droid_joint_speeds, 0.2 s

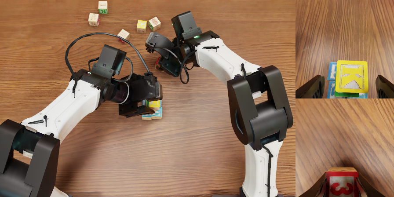R joints 20 125 87 -31 -21 -40, 437 -28 23, 19 44 -88, 90 -44 -2, 29. L joints -23 99 58 -29 39 58, 288 12 89, 0 -70 -72, -100 -2 2, 51. Camera 33 25 893, 31 -1 -95, -2 -100 0

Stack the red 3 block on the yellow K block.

[0.02, -0.38, 0.07, -0.46, -0.09, -0.20, 0.82, 0.04, -0.27, 0.06, -0.15, -0.08, -0.17, 0.47]
